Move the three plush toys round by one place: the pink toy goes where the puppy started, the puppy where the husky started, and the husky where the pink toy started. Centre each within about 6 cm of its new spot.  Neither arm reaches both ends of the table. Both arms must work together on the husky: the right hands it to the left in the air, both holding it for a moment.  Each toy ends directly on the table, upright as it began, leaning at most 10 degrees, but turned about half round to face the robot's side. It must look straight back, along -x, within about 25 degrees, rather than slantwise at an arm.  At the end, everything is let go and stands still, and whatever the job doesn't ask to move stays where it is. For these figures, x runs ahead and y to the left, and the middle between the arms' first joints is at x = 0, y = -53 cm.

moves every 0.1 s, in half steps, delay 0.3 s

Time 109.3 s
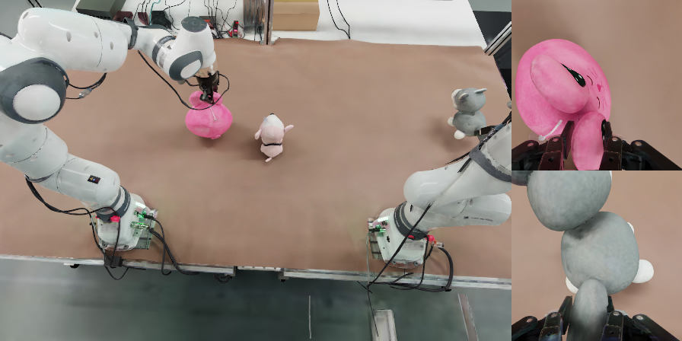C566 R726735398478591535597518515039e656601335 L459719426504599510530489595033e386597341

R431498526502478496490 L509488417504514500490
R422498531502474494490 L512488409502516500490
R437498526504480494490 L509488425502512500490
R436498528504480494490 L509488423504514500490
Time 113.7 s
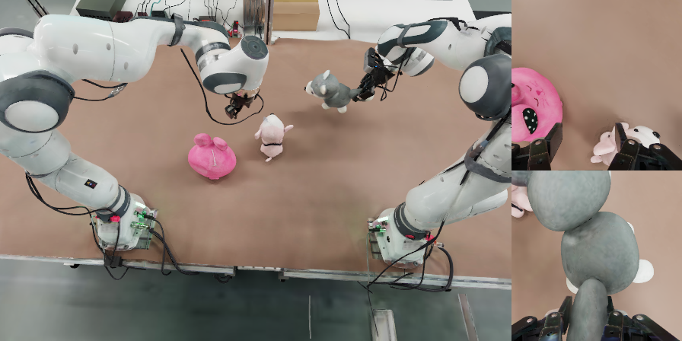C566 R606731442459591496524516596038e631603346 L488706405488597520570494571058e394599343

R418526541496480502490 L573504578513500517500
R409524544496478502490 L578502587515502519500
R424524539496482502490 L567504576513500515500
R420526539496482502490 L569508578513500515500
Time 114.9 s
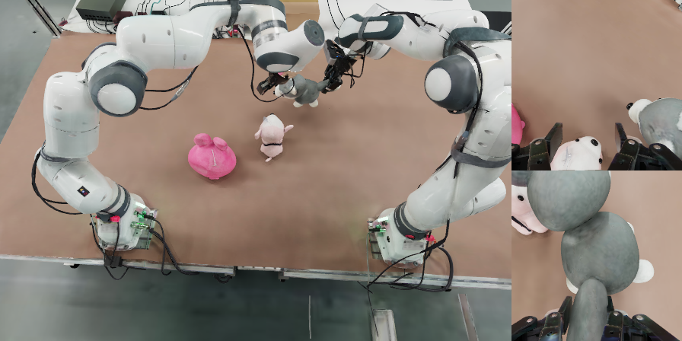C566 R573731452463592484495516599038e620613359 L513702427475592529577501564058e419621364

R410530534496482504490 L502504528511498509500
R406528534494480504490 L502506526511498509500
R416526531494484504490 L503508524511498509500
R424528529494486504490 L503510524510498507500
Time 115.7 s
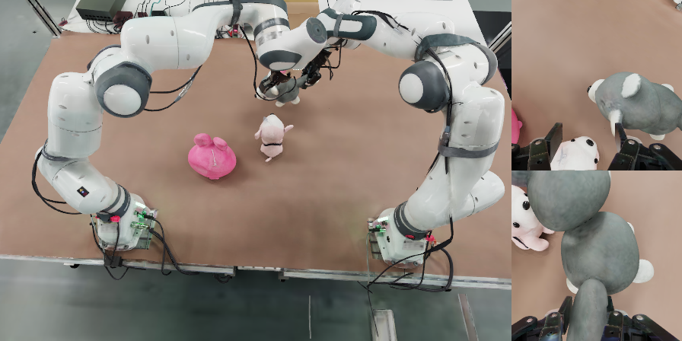C566 R551731458467592477478516596038e613624368 L514702428475592529577501564058e421623365

R459526515494494504490 L505512520510498507500
R463526514494494504490 L507508514506498506500
R465526514496494504490 L504504508
R465526512496494504490 L502498506
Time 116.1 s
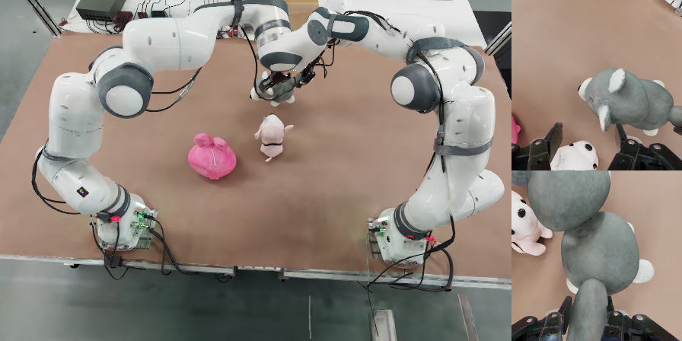C566 R545731459469592475473516595038e610629371 L514703431473591532577501563058e422625365

R465526510494496504490 L498496506
R470526508494498504490 L498494506
R477526509494498506490 L498496504
R480526507496498506490 L498496504
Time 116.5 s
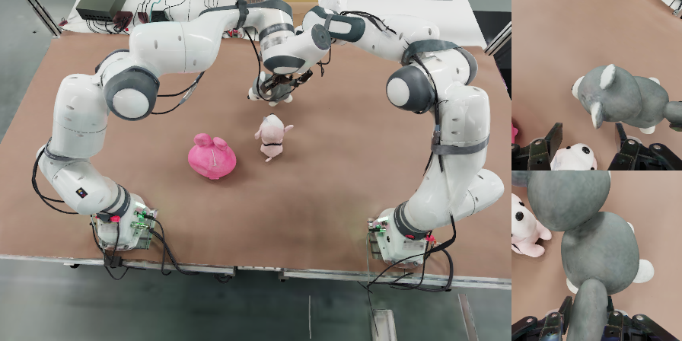C566 R543731460470592475471516594038e609631372 L515704431472590533577501563058e424627365

R482526507496498506490 L498498502
R484526505494498506490 L498498502
R484526505494498506490 L498498502
R484526505494500506490 L498498502
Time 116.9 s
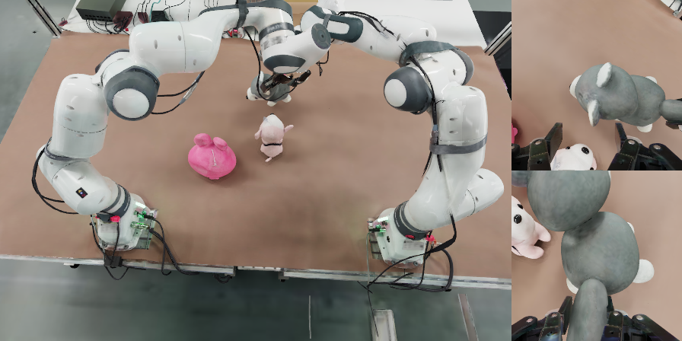C566 R541731461470592474470517594038e608632373 L515704431472590533577501564059e424627365

R484526505496500506490 L498498504
R484524505496500506490 L498498502
R484524505496500506490
R484524505496500506490
R484524505496500506490
R484524505496500506490
R484522507496500506490
R489518509
R493510508
R494502506
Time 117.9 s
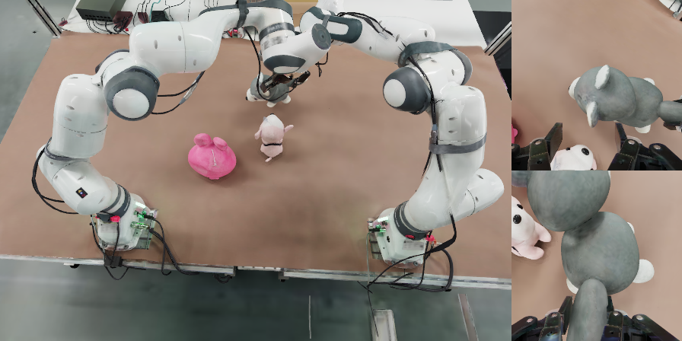C566 R540733460470591473470518594038e608634374 L515703431471590533577501564059e424627365

R494496504
R494494502
R496496500
R496498500
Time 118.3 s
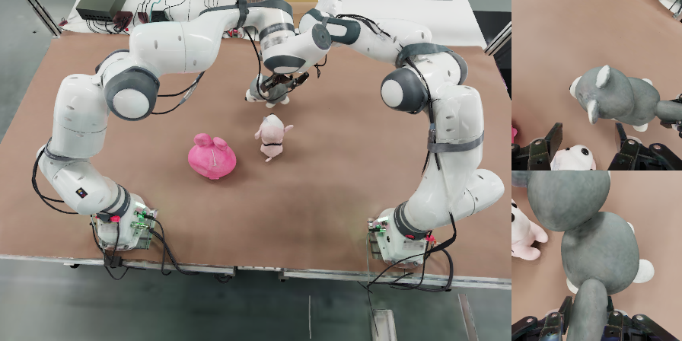C566 R540735461469591473470518594038e608636375 L515703431471590533577501564059e424627365

hold
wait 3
L495526508504498498500
L489546517506498498500
L485562519508498496500
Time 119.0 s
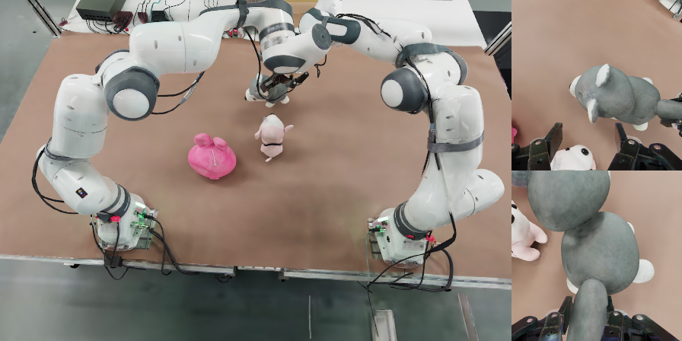C566 R539735461469591473470517594038e608636375 L515703431471590533577501564059e424627365

L485566517506500496500
L487554511504500496500
L485542509
L487532509
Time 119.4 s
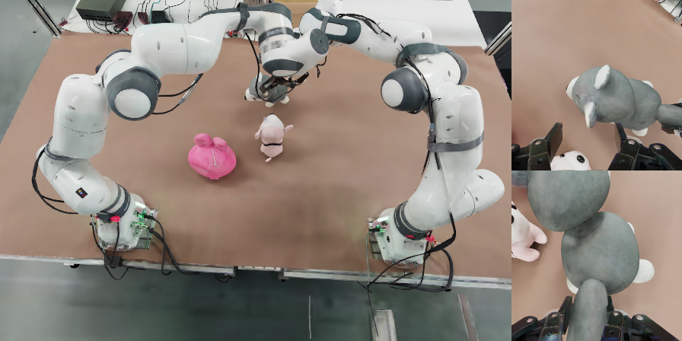C566 R539735462468591473470517594038e608636375 L514708434471589535575499566059e424627366

L487528511
L487528509
L488526507
L488526507
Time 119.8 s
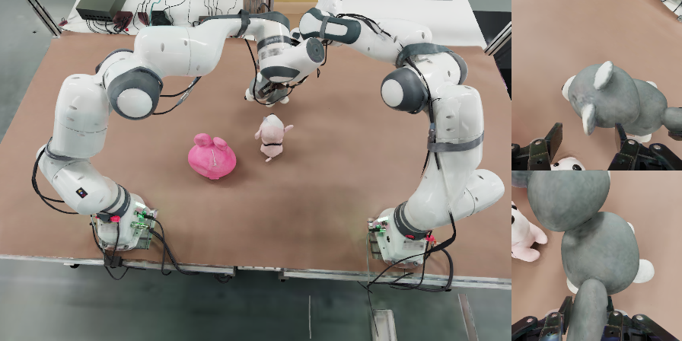C566 R539735462468591473470518594038e608636375 L512714435471588536575498566059e424628367

L490526507
L490526507
L492522504500502496460
L492518502500502496460
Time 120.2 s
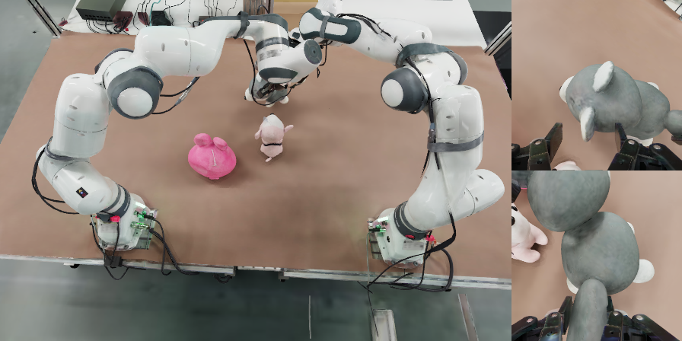C566 R539735461468591472470518594038e608636375 L511716436471588537575497566059e424628367

L494514500500502496460
L492512500500502496460
R498498496 L492510500500502496472
R494496492 L492508500500502496481
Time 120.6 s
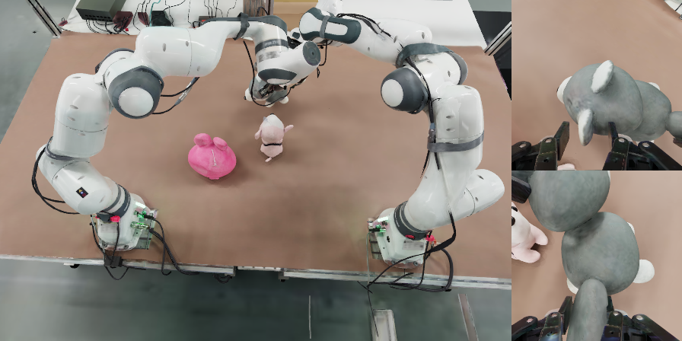C566 R539735462468591473470518594038e608636375 L511718437471588537575497566036e424628368

R494496494 L492508500500502496482
R494496494 L492508500500502496483
R494496494 L492508500500504496483
R494496494 L492508500
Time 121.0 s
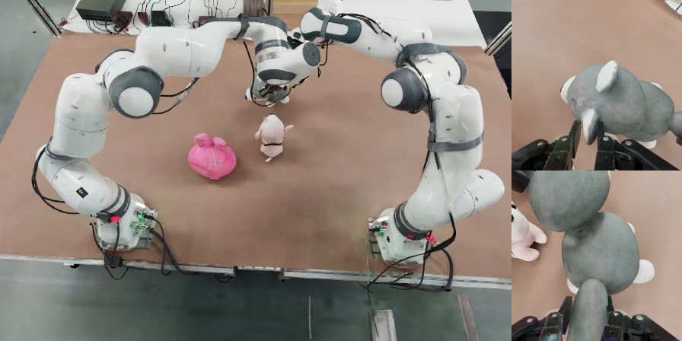C566 R540735462467591473470518594038e608636376 L511718437471588537575497566018e424628368

R494496494 L492508500
R494498494 L492508500
R494498494 L492508500
R494498494 L492508500
R494498494 L494508500
R494498494 L494506500
R494498494 L494504500
R496498494 L496504500
R498498496 L496504502
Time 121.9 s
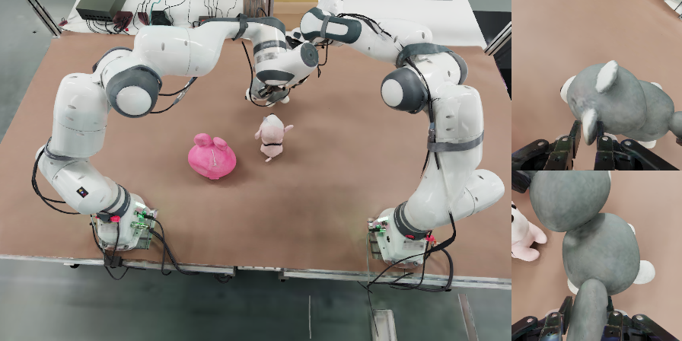C566 R540735462467591473470518594038e608636376 L511719437472589537575496566017e423627368

R498498496 L498504502
R498498496 L498504502
R498498496500498500540 L498504502
R498498496500498500540 L498504502
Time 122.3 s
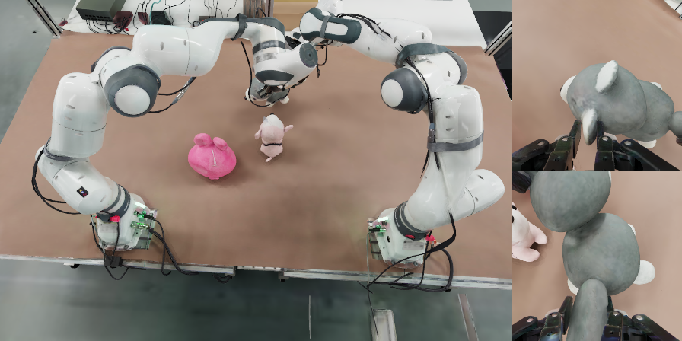C566 R539735462468591473470518594038e608636375 L511719437472589537575496566017e422627368

R498498496500498500540 L498504502
R502498498500500498538 L496502500
R512502505500502496527 L496500496
R518504507500504496515 L500496494
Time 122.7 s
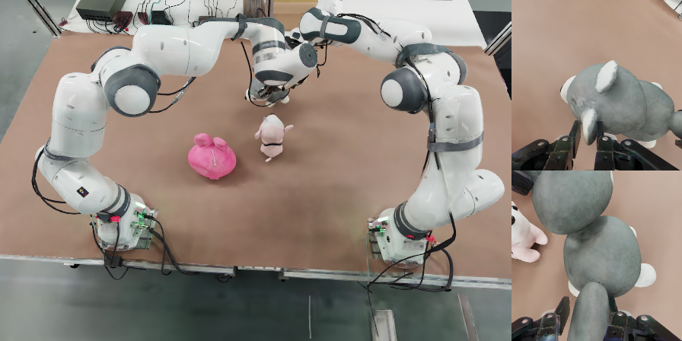C566 R538734461467590472468518593056e608636375 L511719437473589538576495565017e422627368

R521506509 L502494492
R521506509 L502494492
R521506509 L502494492
R521506509 L500494492
